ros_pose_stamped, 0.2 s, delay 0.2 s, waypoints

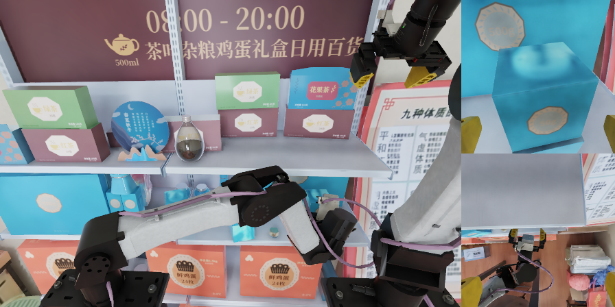R 274 -296 565, 50 0 -86, -1 -100 0, 94. L 354 -250 133, 97 -17 -19, -17 -98 -2, 94. Camera -246 0 670, 88 6 -47, 5 -100 -2
right_pose: {position: {x: 0.2741, y: -0.2960, z: 0.5654}, orientation: {x: 0.966, y: -0.007, z: 0.260, w: 0.000}}
right_gripper: {position: 0.0944}
left_pose: {position: {x: 0.3545, y: -0.2501, z: 0.1333}, orientation: {x: 0.768, y: -0.072, z: 0.635, w: 0.049}}
left_gripper: {position: 0.0944}

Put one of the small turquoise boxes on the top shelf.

left_pose: {position: {x: 0.3603, y: -0.2487, z: 0.1299}, orientation: {x: 0.767, y: -0.071, z: 0.636, w: 0.050}}
